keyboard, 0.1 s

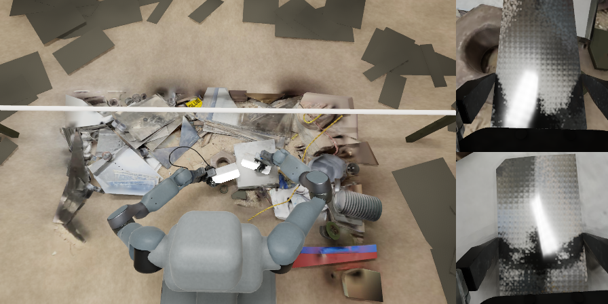R 184 1531 433, -36 92 15, 36 -1 93, 97. L -69 1464 334, 60 77 20, 33 -1 -94, 97. Camera 1572, 0 95 32, 100 1 0

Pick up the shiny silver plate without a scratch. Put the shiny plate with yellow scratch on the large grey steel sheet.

R> d1 r1 w1 x41 L> x41
